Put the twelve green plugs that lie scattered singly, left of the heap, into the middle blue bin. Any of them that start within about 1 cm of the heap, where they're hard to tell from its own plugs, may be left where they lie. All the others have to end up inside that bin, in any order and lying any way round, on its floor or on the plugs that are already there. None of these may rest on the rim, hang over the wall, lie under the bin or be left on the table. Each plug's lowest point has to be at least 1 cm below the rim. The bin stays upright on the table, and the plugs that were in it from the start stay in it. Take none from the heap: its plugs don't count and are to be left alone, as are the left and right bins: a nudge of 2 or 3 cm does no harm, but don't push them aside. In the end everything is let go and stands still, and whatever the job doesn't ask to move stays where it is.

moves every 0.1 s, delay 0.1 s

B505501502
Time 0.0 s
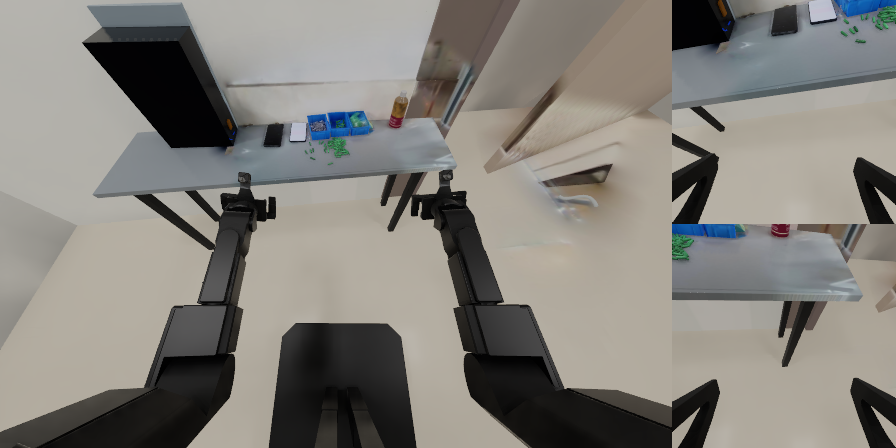C559 R574628353509553584599486499098e580606235 L435629353488553584598518503099e431606235

B510502504
B515504506
B518505506
B520506507
B520506507
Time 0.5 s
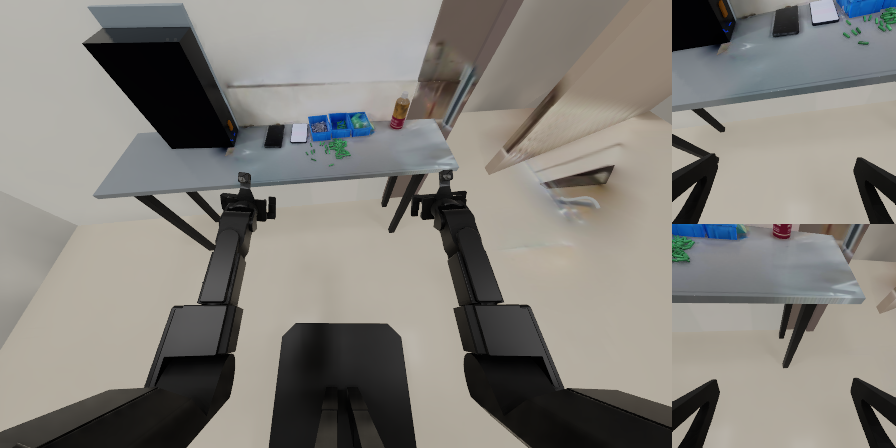C560 R578629351508553584599486500098e585607233 L439631349487553584598518504099e436607232

B520506507
B520506507
B520506507
B520506507
B520505507
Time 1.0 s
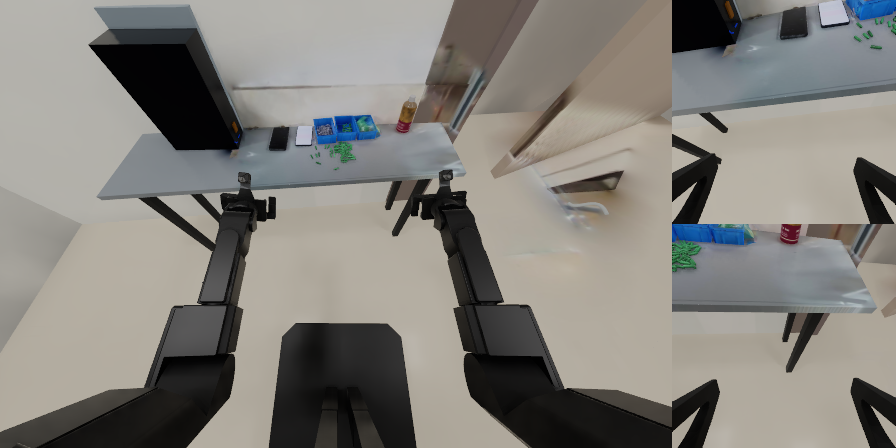C560 R576629351508553584599486500098e583607234 L436630350487553584598518504099e434607232

B520505507
B520505507
B520506507
B521506508
B521506507
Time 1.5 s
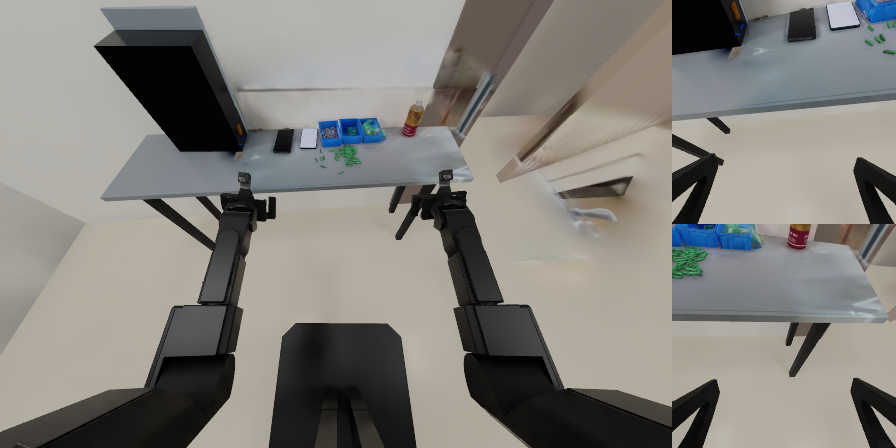C559 R574629352508553584599486499098e581607234 L434631351487553584598518504099e431607233

B521506507
B520506507
B520506507
B520506508
B520506508
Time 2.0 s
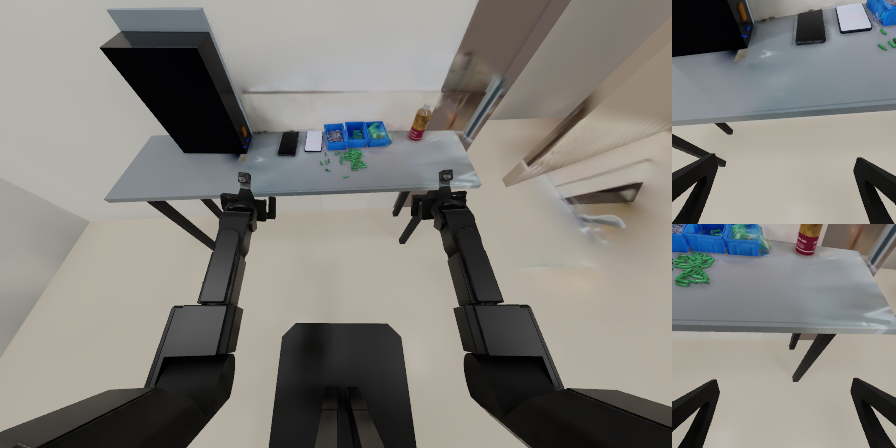C560 R579630353509553584599486499098e585608235 L440631353488553584598518503099e436608235

B520506507
B520506507
B520506507
B520505507
B521505507
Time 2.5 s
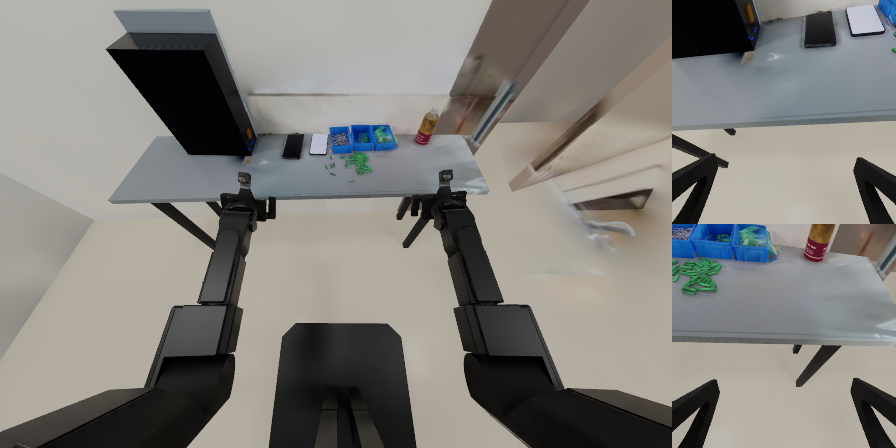C560 R573627355508553584599486500098e580605237 L433629353487553584598518504099e431605235

B521505507
B521506507
B520506507
B520506508
B520506508
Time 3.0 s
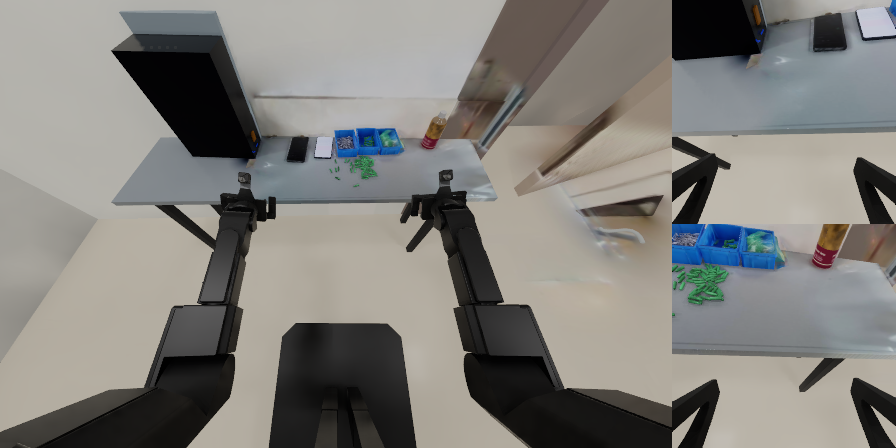C559 R577628351509553584599486499098e583606233 L437630351488553584598518503099e434606233

B520506507
B520506507
B520506507
B520506507
B521506507
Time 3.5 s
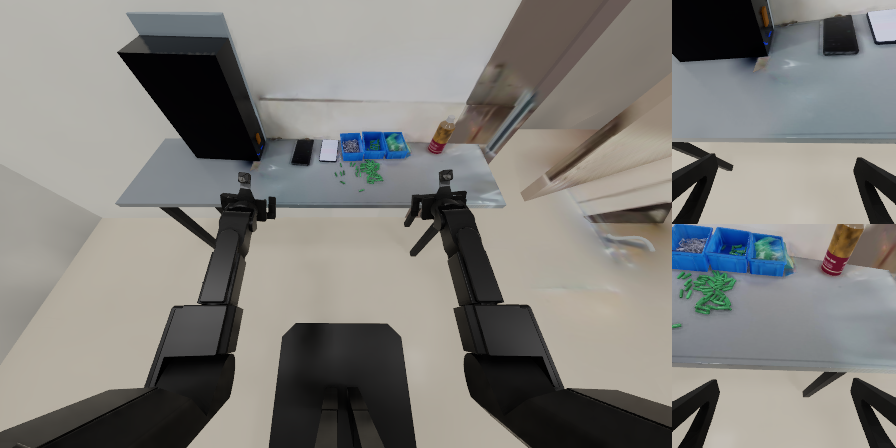C559 R575628355508553584599486500098e583606238 L435629353487553584598518504099e434606236

B521505507
B521505507
B521505507
B520506507
B520506508
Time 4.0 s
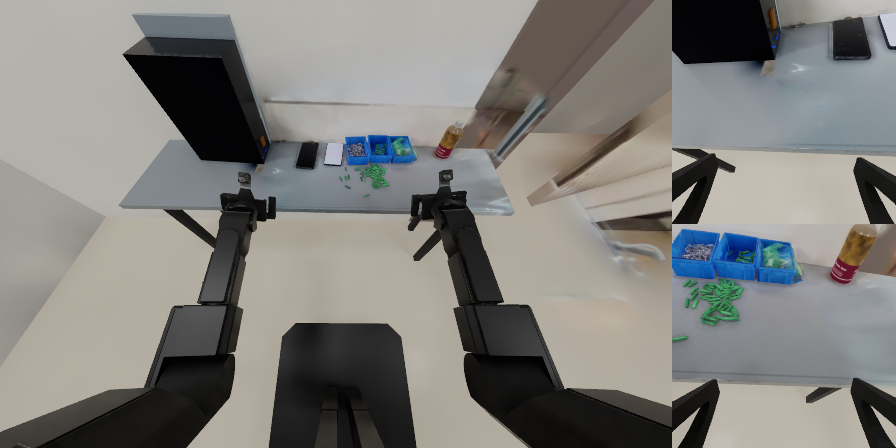C560 R576629351509553584599486499098e582607233 L436630350488553584598518503099e432607233

B520506508
B520506507
B520506507
B520506507
B520506507
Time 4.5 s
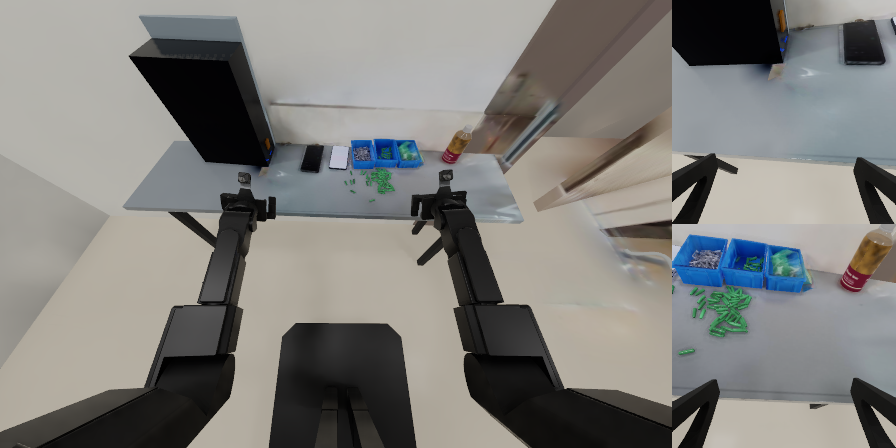C560 R574628350508553584599486500098e581606233 L434629349487553584598518504099e432606231

B520505507
B521505507
B521505507
B521506507
B521506507
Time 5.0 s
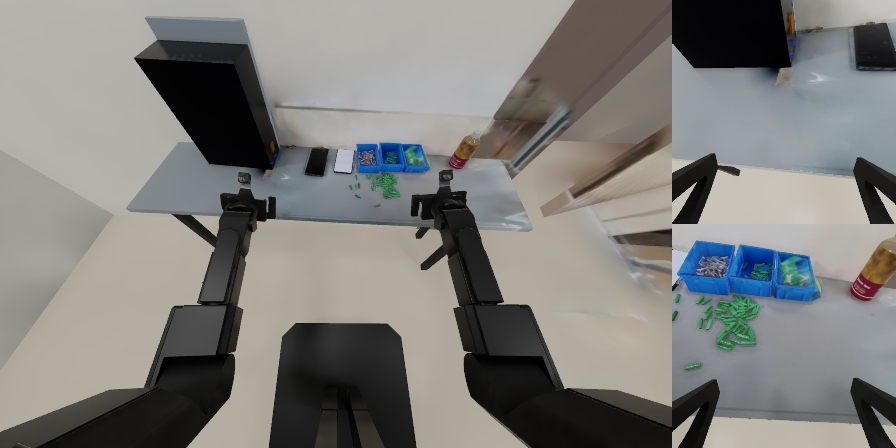C560 R572627351508553584599486499098e578605233 L432629351488553584598518504099e429605233

B520506508
B520506507
B520505507
B520505507
B520505507
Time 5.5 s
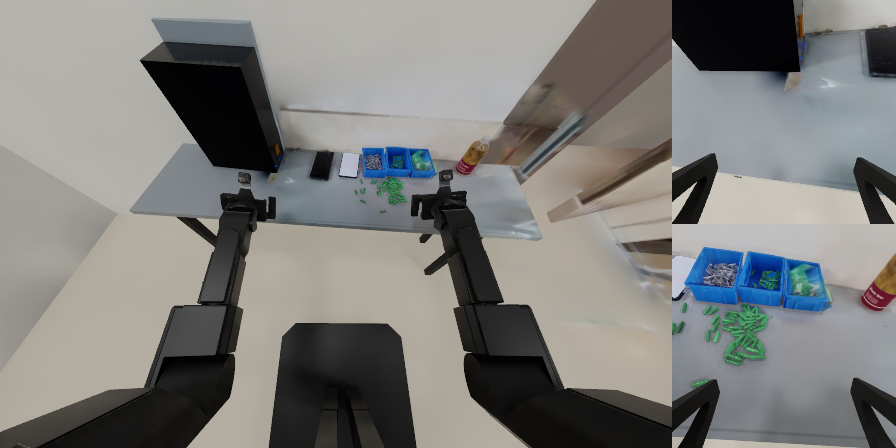C560 R578629353508553584599486500098e585607235 L438631351487553584598518504099e436607233

B520506507
B520506507
B521506508
B521506508
B521506507
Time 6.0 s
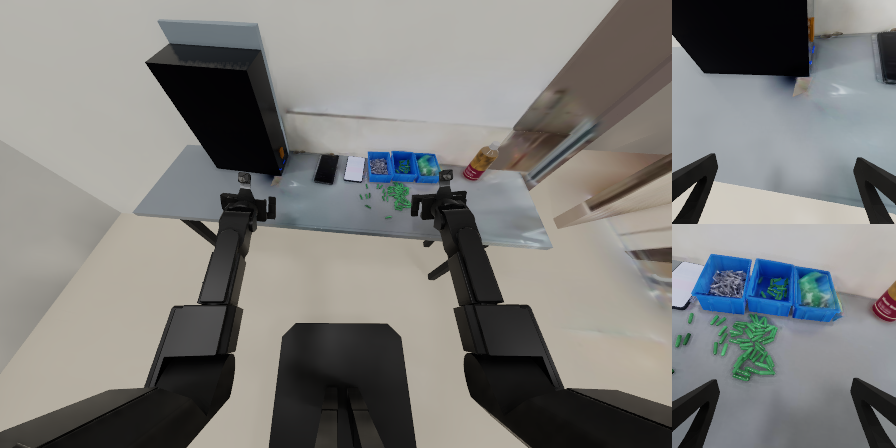C560 R575628350509553584599486499098e581606232 L435629350488553584598518503099e431606232

B521505507
B520505507
B520505507
B520506507
B520506507
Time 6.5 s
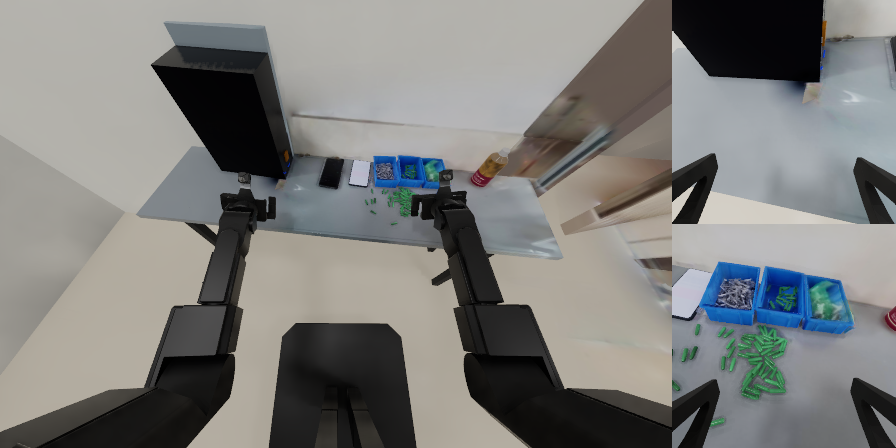C560 R573627352507553585599486501098e581605235 L433628349486553584598518505099e432605232

B520506507
B521506507
B521505507
B521505508
B521505508
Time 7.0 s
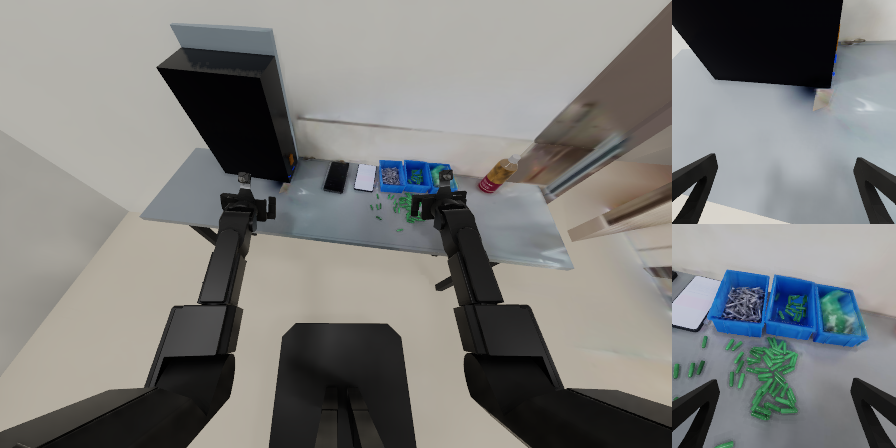C561 R572629350507553584599486500098e580607232 L432631348487553584598518505099e430607230

B520505507
B520506507
B520506507
B520506507
B520506507
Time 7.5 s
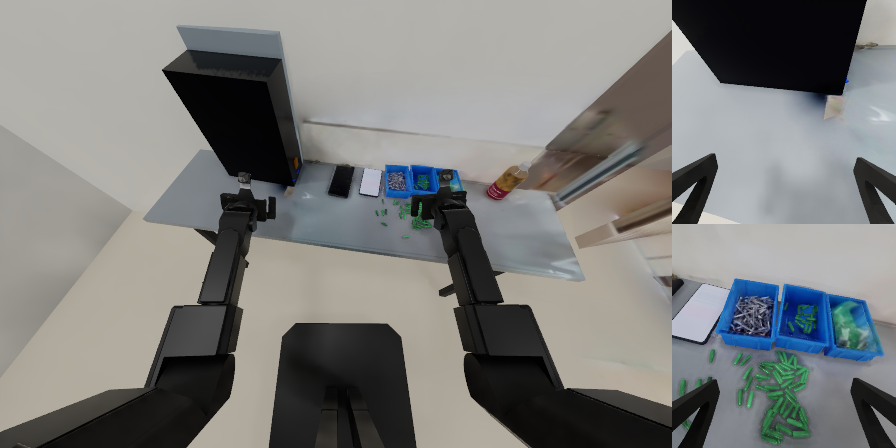C559 R573627353508553584599486499098e579605236 L433628352487553584598518504099e430605235

B520505507
B520505507
B521505507
B521505507
B521506507
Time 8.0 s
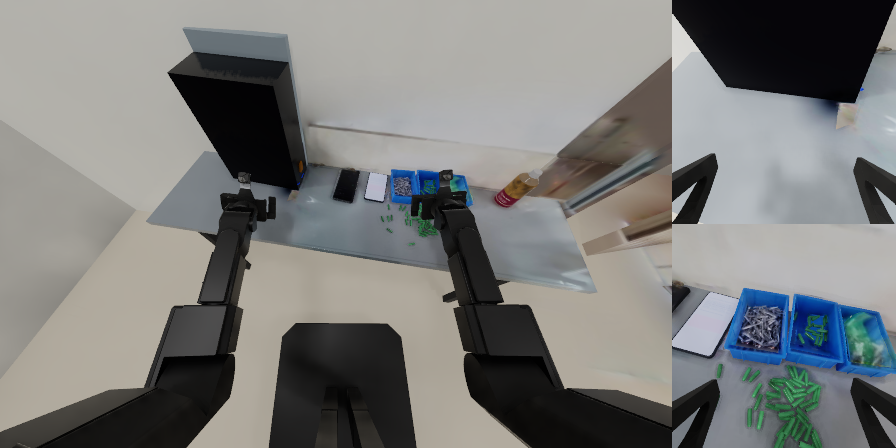C560 R573627353509553584599486499098e579605235 L433628353488553584598518503099e429605236

B521506508
B520506508
B520506507
B520505507
B520505507
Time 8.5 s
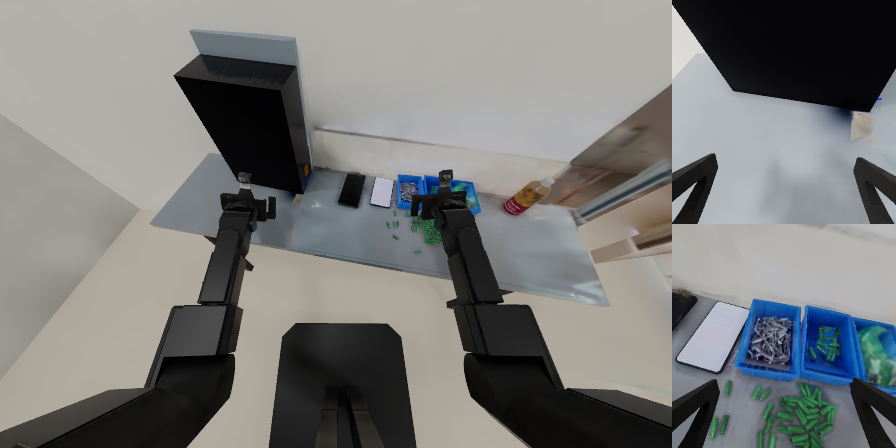C559 R578630351508553584599486499098e585608234 L439632350487553584598518504099e436608233

B520505507
B521505507
B521505507
B521506507
B521506507
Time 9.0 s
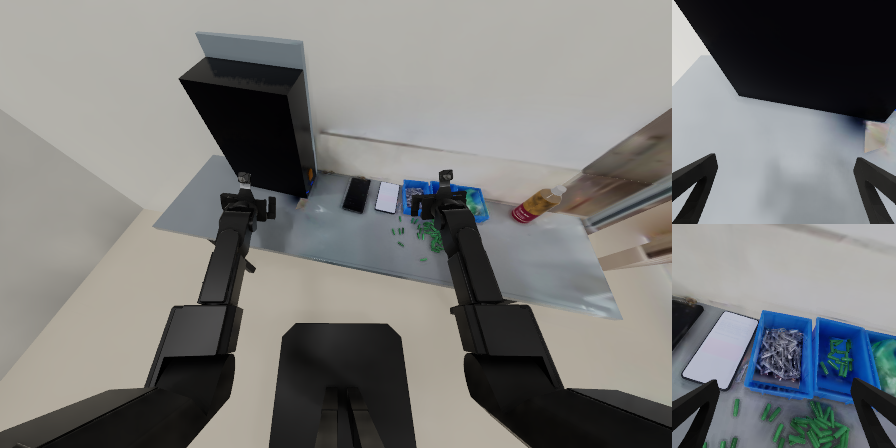C560 R575628352509553584599486499098e581606234 L435629351488553584598518503099e432606234

B520506507
B520505508
B520505507
B520505507
B520505507
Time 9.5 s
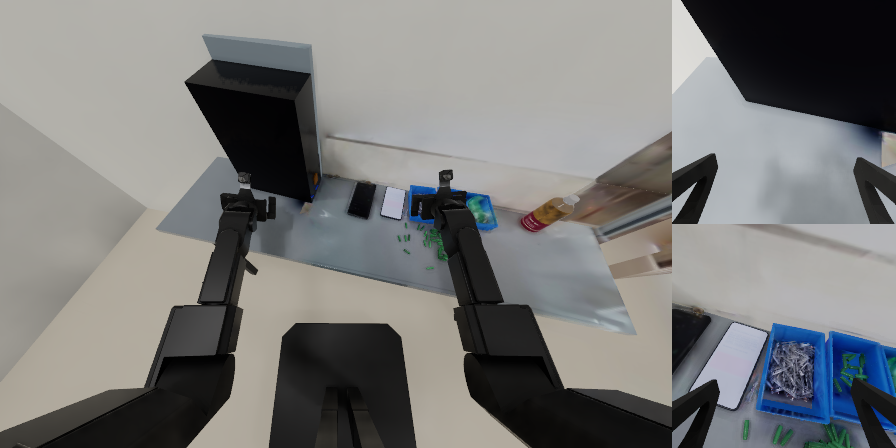C559 R575627352508553584599486499098e582605235 L436628351487553584598518504099e433605234

B521506507
B521506507
B521506507
B521505508
B520505508
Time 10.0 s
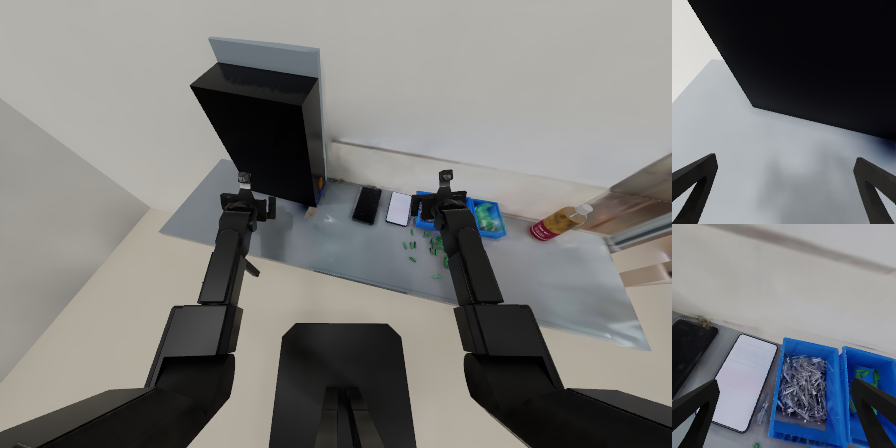C559 R573627351508553584599486500098e581605233 L433629349487553584598518504099e431605232

B520505507
B520505507
B520505507
B520505507
B521505507
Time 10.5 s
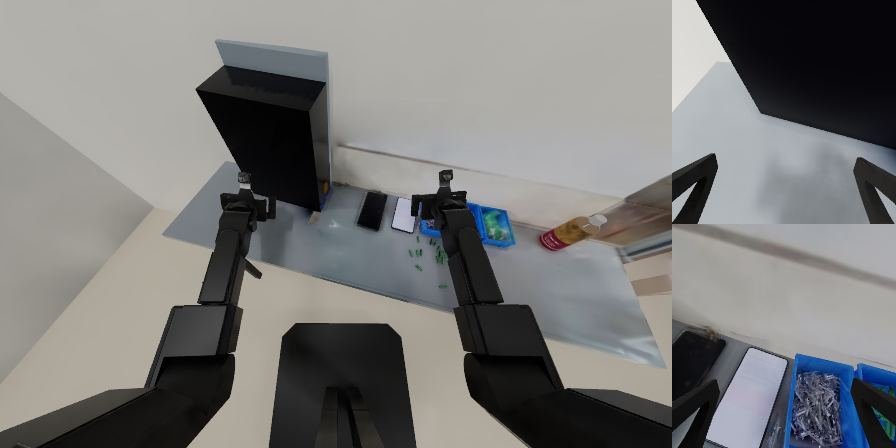C559 R573627355508553584599486499098e580605237 L434629354487553584598518504099e431605236

B521506507
B521506507
B521506507
B516504505
B511503503
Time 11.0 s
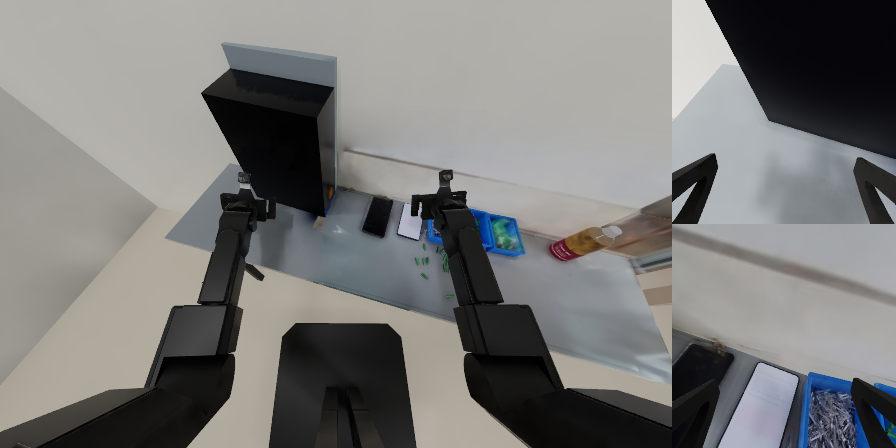C559 R571626354507553584599486501098e580604236 L432627351486553584598518505099e430604233

B506501502
hold
hold
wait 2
R502499492498501501500
R504499485495502502500
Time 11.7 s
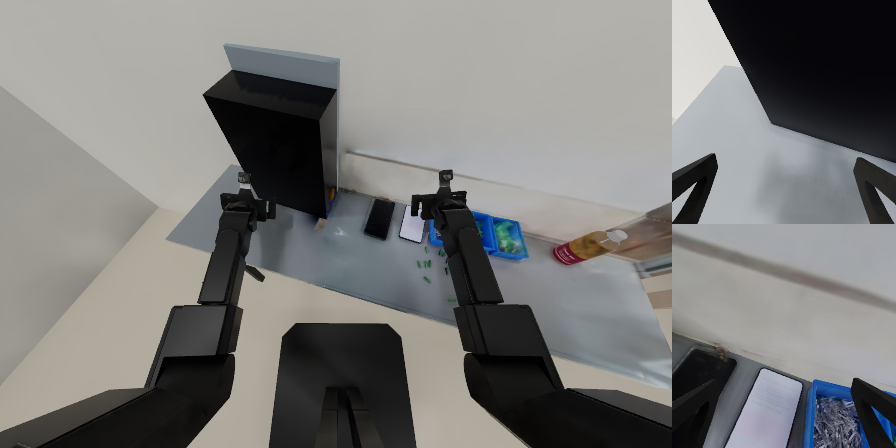C559 R576628351508554584599486500098e583606233 L436629350487553584598518504099e434606233

R508497469492505505500
R512499454488507507500
R515499442485509508500
R516495440485511508500
R516491442486512507500
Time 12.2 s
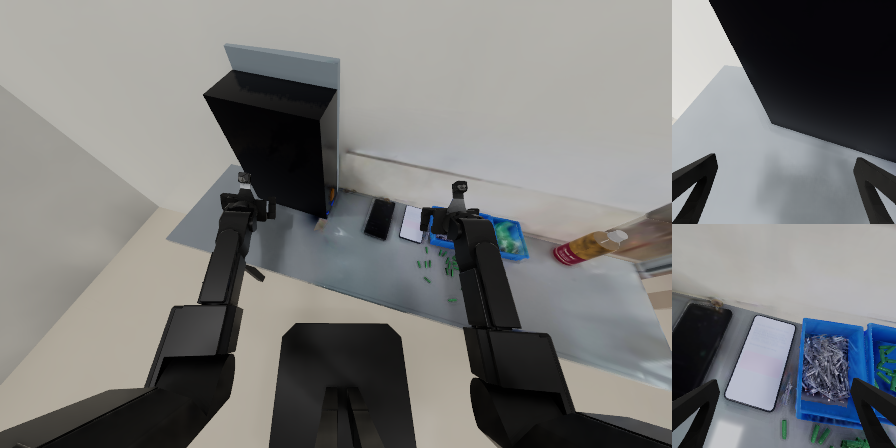C559 R581630332510573568599494491098e583606222 L436629350487553584598518504099e434606233

R514492442486511506500
R509494448488510506500
R508496453489510505500
R505497465492508504500
R504497474494506502500
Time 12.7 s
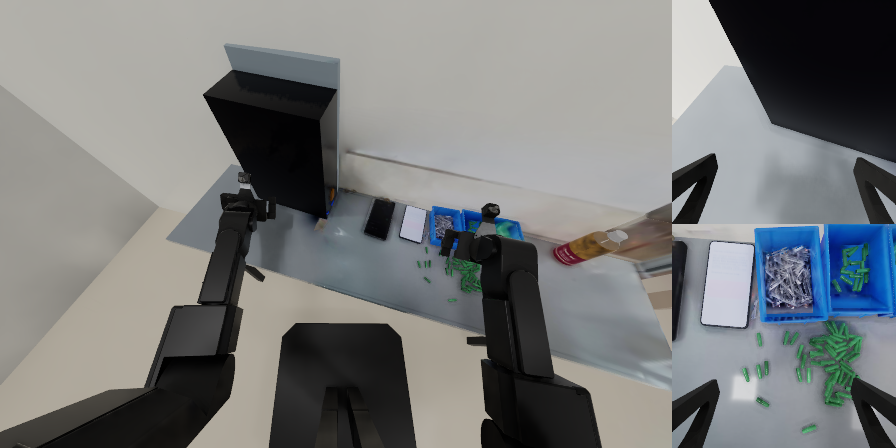C559 R588628307514588545596499474098e582605208 L436629350487553584598518504099e434606233

R502498483496504502500
R501499490
R499500494
R499501495e502498496
R498500496e502498497
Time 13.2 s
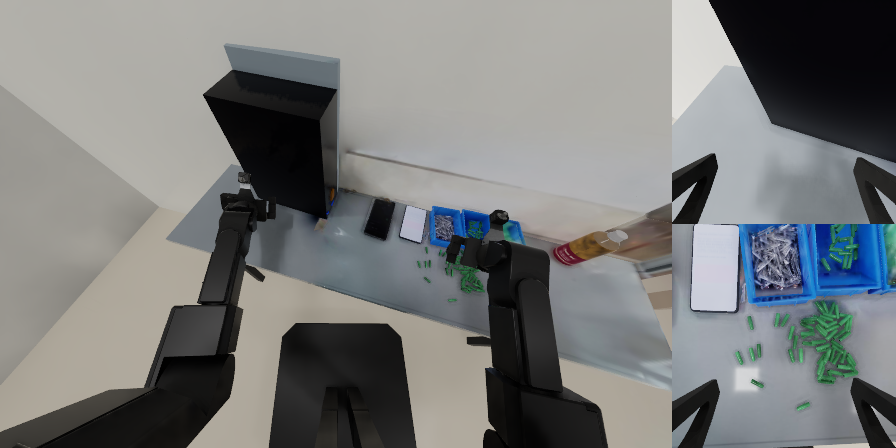C559 R590628301514590541595499469098e581605205 L436629350487553584598518504099e434606233

R498500496
R497501497
R497501497
R497501497
R497501497
R497501497
R497501497
R498500497
hold
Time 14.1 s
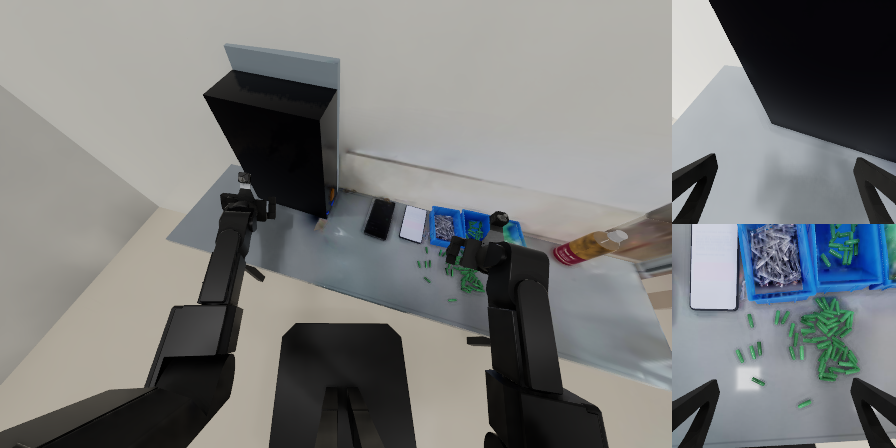C559 R589628300514590540595499469098e581605205 L436629350487553584598518504099e434606233

hold
hold
hold
R496500497498497499460
R492500495496493498460
R483501490492485496460
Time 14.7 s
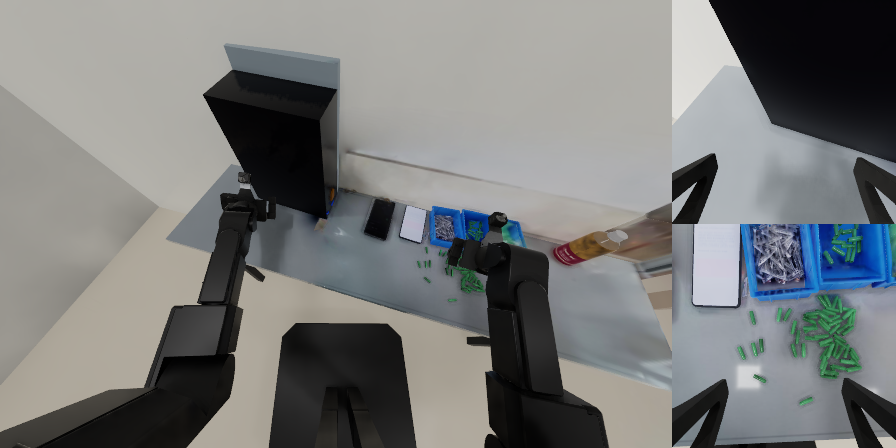C559 R587628300512591539596500471075e582604204 L436629350487553584598518504099e434606233

R480502486489479494460
R480515486487472493475
R482528487485468494490e543486510
R489542488483466495500e550482520
R499550491482465495500
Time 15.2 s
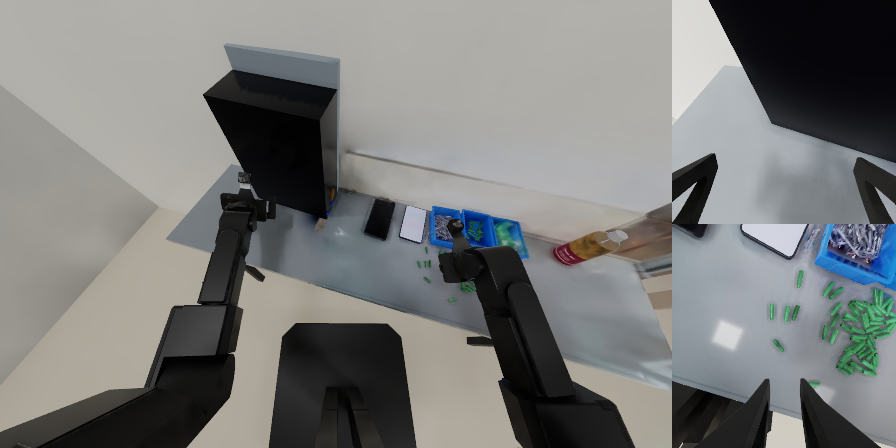C559 R574635293503597524598492518022e594601207 L436629350487553584598518504099e434606233

R505548497484469497500
R508540507488472498500
R510529507491480498500e527486538
R511522505493488498500e522486531
R512516510497493497500
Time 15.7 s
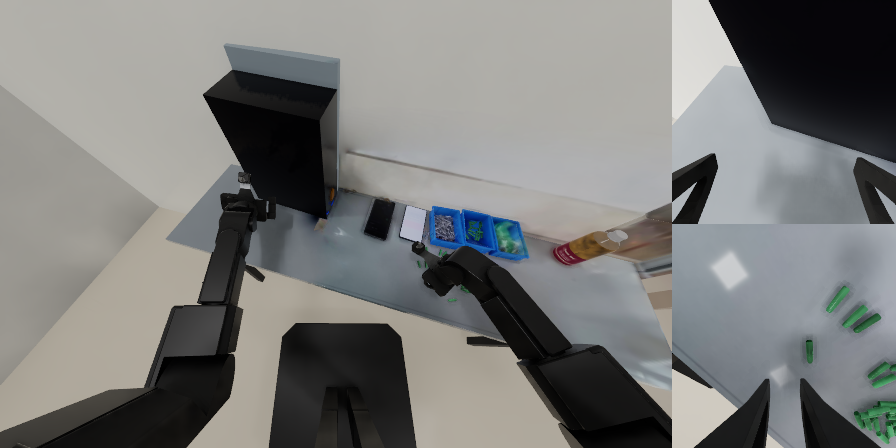C559 R571655289498600501577501564022e609594219 L436629350487553584598518504099e434606233

R510514516498499497500
R508509516499501497500
R506506513
R504503509e505496511
R503501507e505496510
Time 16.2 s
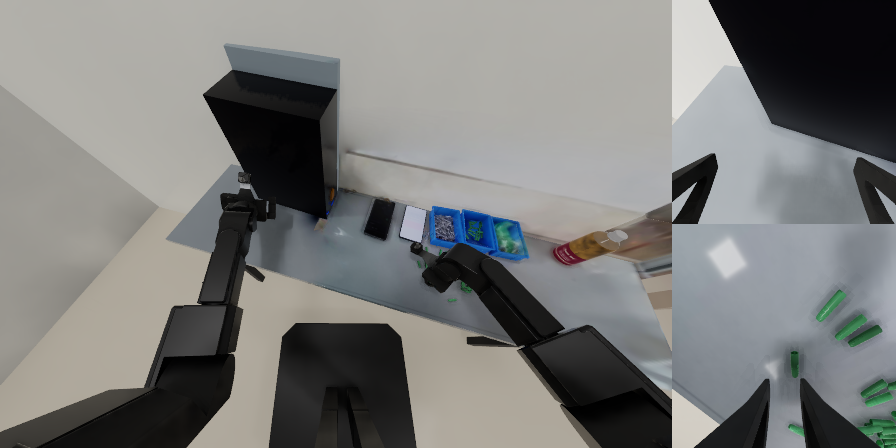C559 R574660292500600498575501567022e611593225 L436629350487553584598518504099e434606233

R503498508
R509497510
R508497509
R508497509
R508497509
R508497509
R508497509
R508497509
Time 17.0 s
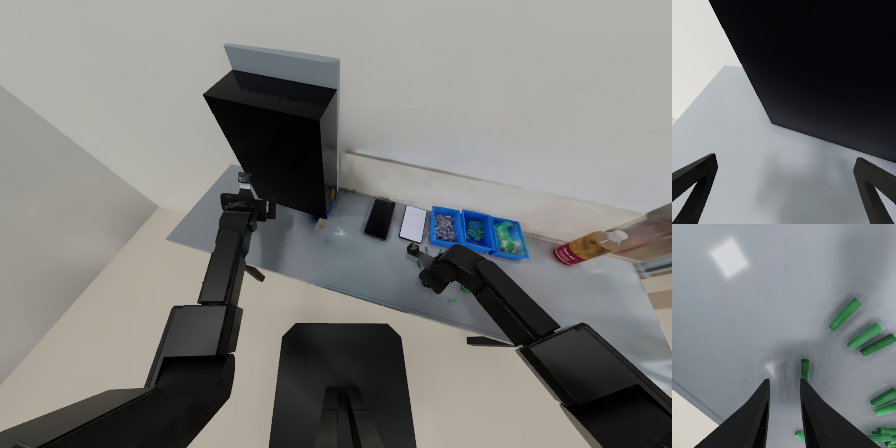C559 R573660292500600498574502567022e612593227 L436629350487553584598518504099e434606233

R506498507
R503499504
hold
hold
hold
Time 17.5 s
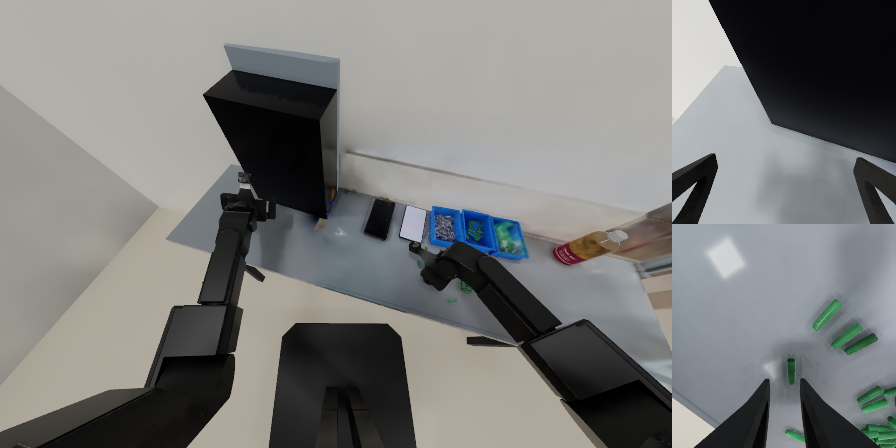C559 R574660294501600498574501567022e612592228 L436629350487553584598518504099e434606233

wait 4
R501502501501500500500
R503505503
R503509502502499500500
R503512501
R501510497
R500507497500499499500e504497503
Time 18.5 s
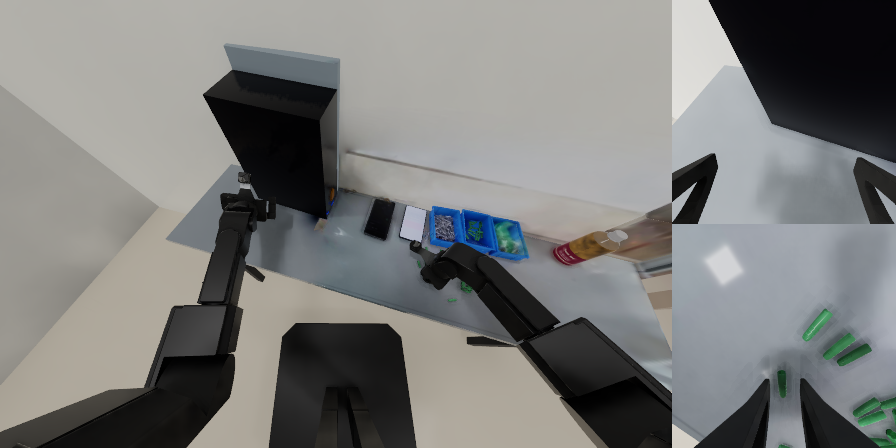C559 R575663295499600501575499567022e612592228 L436629350487553584598518504099e434606233

R498503499501499500478e504497503
R500501499500498499478
R501500500500499500490
hold
hold
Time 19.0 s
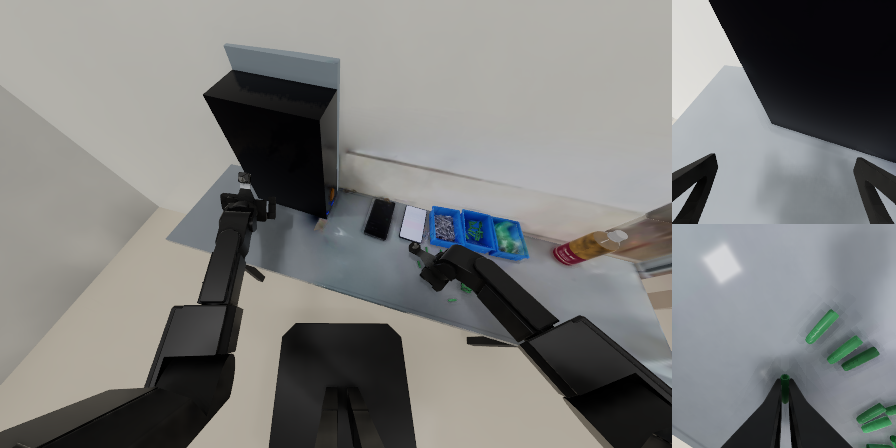C559 R575664295500600502574499568005e613591229 L436629350487553584598518504099e434606233

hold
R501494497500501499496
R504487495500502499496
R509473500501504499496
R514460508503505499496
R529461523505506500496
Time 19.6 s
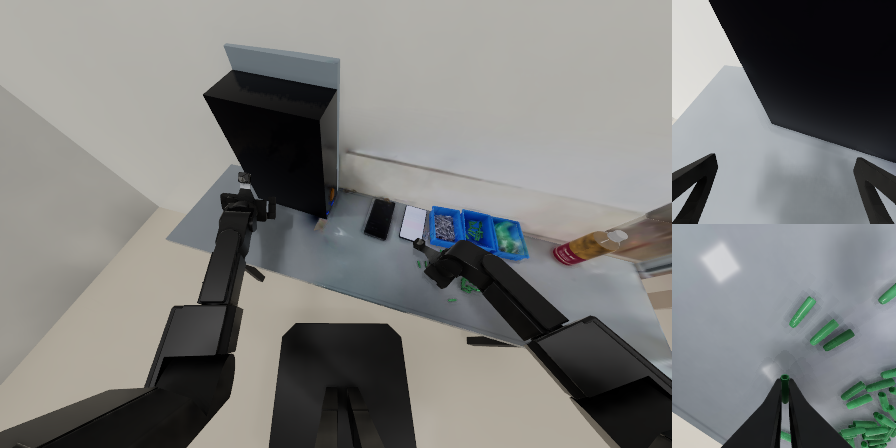C559 R578658296502600502576498565004e616589230 L436629350487553584598518504099e434606233

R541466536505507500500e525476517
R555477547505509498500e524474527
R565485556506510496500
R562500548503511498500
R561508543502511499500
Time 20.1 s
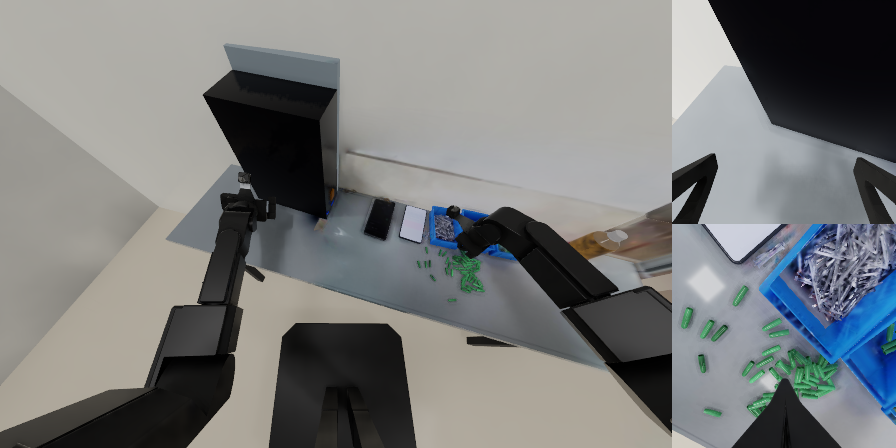C559 R599645316503599511584492554000e624580239 L436629350487553584598518504099e434606233

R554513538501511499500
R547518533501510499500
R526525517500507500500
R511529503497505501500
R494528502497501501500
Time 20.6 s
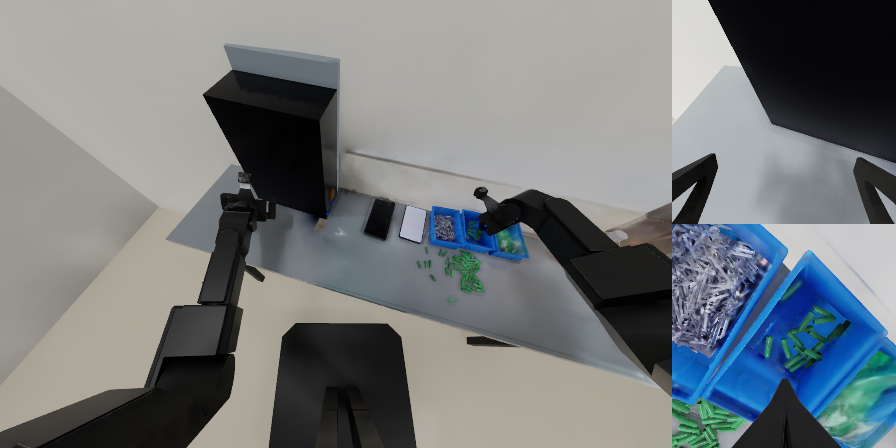C559 R623650333505599516591488541000e624575253 L436629350487553584598518504099e434606233

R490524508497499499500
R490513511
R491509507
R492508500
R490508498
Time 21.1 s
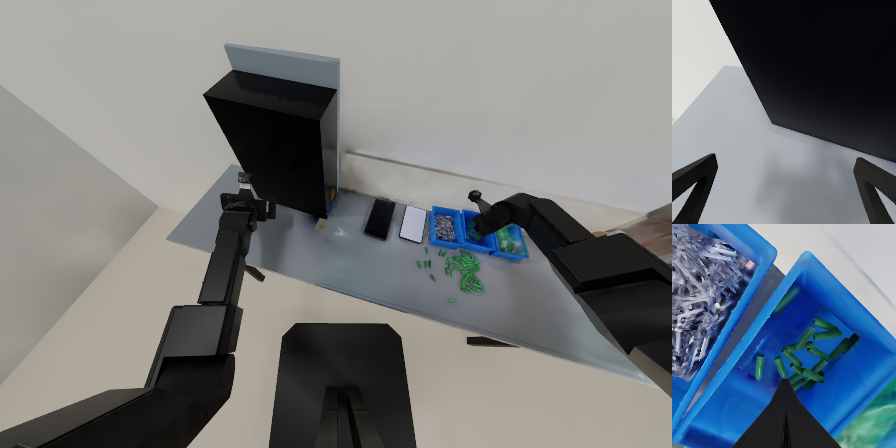C559 R624656336507599514591488540000e621575259 L436629350487553584598518504099e434606233

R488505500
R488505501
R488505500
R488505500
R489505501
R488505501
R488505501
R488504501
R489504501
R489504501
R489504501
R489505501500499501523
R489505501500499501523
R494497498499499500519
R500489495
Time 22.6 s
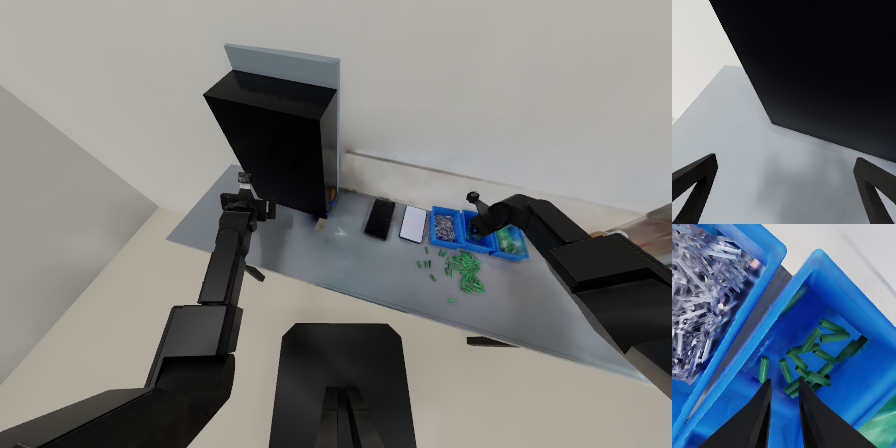C559 R623657335507599513591489540021e621576258 L436629350487553584598518504099e434606233

R492478488499499501500
R483471481499499501500
R471478463498497500500
R456485455498496502500
R440492448498494504500
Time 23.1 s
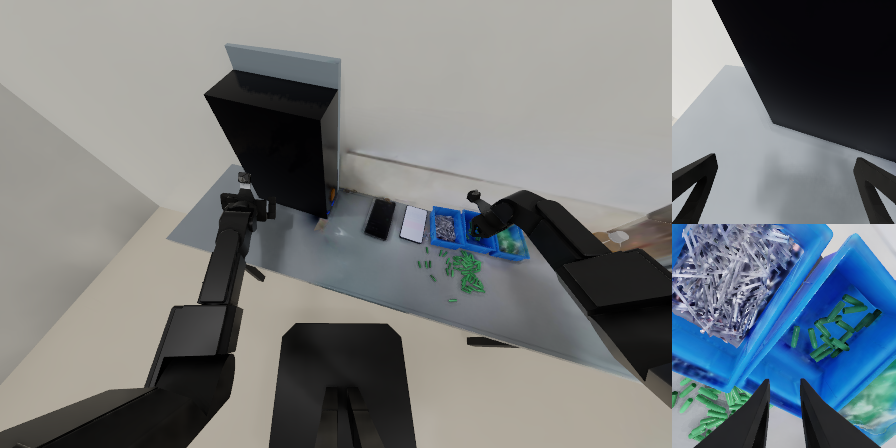C559 R615648326506600507591492541022e623578248 L436629350487553584598518504099e434606233

R434495445498494504500
R433499446498494504500
R435504447498494504500e495510469
R443514454498495504500e494508479
R453522458497494503500
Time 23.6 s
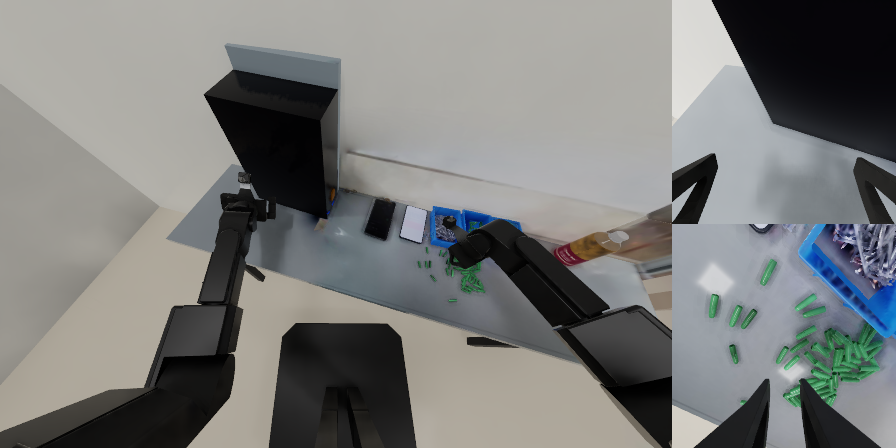C559 R589648302502600502589497545022e622584231 L436629350487553584598518504099e434606233

R473524473498497502500
R479523483498498503500
R492520496
R499520502497500499500e497501513
R498515502497500499500e498500514
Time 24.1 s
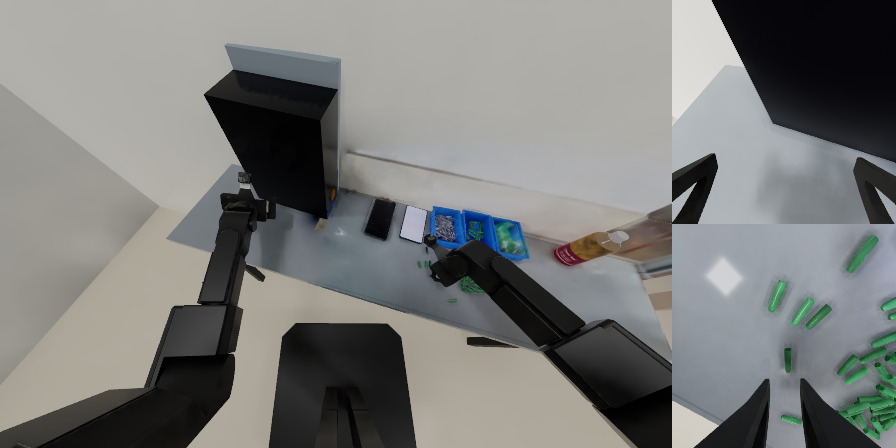C559 R580658294500600500587500549022e619587229 L436629350487553584598518504099e434606233

R498506506
R500502503
R499502499
R498501499
R498500499
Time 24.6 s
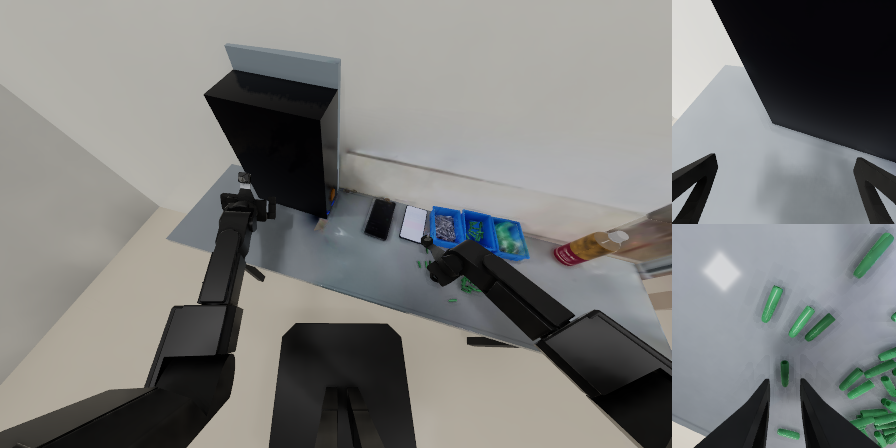C559 R580661296502600499587499550022e619587232 L436629350487553584598518504099e434606233

R497500500
R497500500
R497500499
R497500500
R497500499
R497500500
R498500500
R497500500
R498500500
R498505500501498501500
R499511501502497501500
R501511499
R501509499500498500500
R499504501501498501478
R499501500500500500478
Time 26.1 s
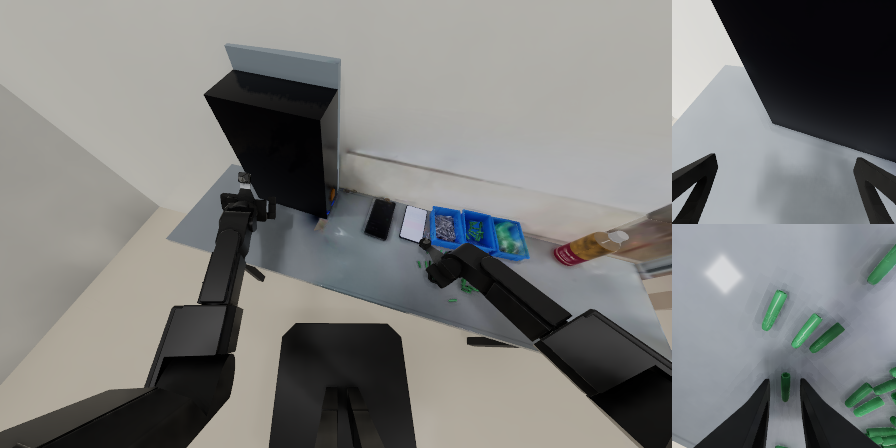C559 R580664296499600501585500553016e618587232 L436629350487553584598518504099e434606233

R501501501500501499490
R502501501
R502501501
R502501501
R505495499500502499496
R509488497500503498496
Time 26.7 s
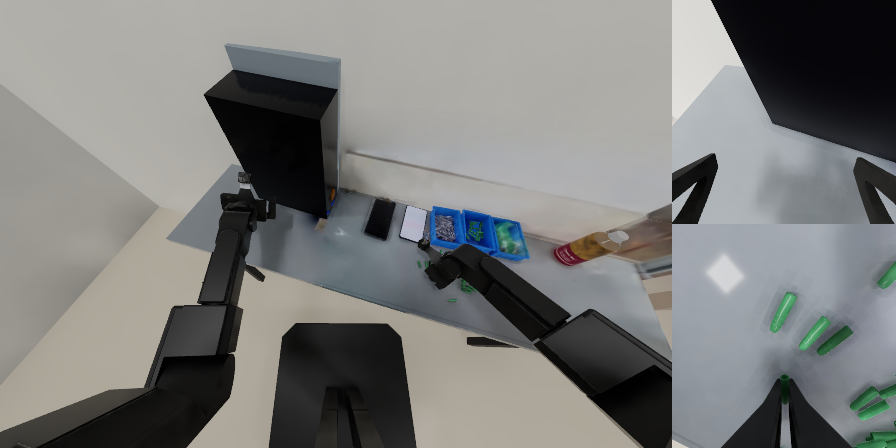C559 R579664295499600501585500553004e619586233 L436629350487553584598518504099e434606233

R510473501501503499496
R510461507503503500496
R526460522505505499496e522477506
R537463534505505499496e523474515
R551473548506506498496
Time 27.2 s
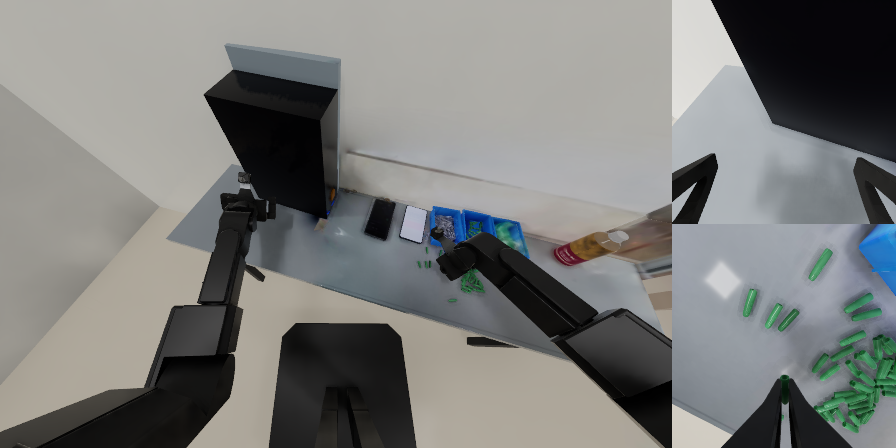C559 R586652300500600503588498547004e623582233 L436629350487553584598518504099e434606233

R557482555506508499496
R561498547503509498496
R562505544502510498496
R552512538502509499496
R541519533502508499496
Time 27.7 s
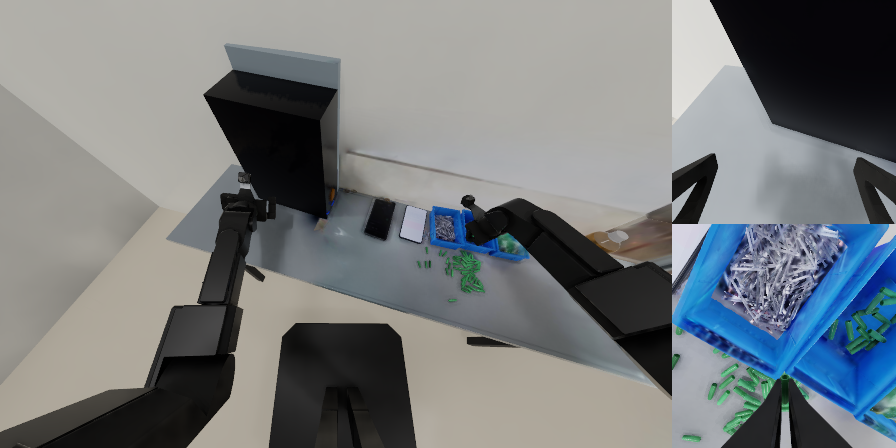C559 R611647325502599512593493537004e627574246 L436629350487553584598518504099e434606233

R525523517500506499496
R506527505498504501496
R497525502
R497520507498500499496
R497511509
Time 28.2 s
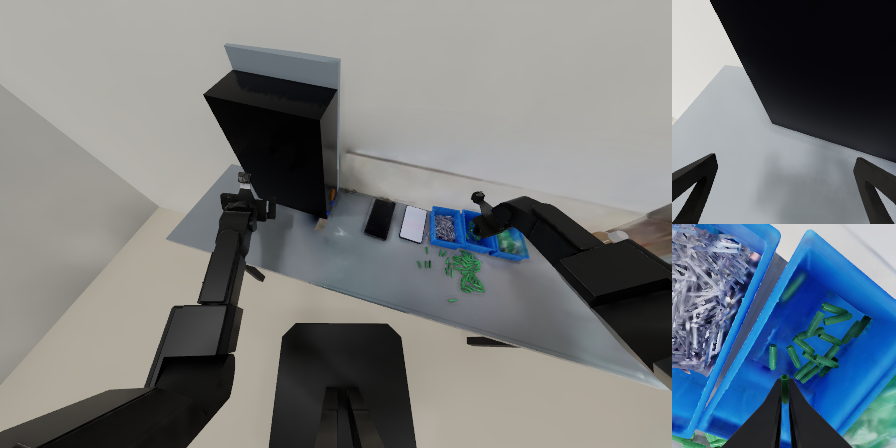C559 R622656333506599514595491530004e624574256 L436629350487553584598518504099e434606233

R494507507
R495506501
R494504500
R493502501
R492502501
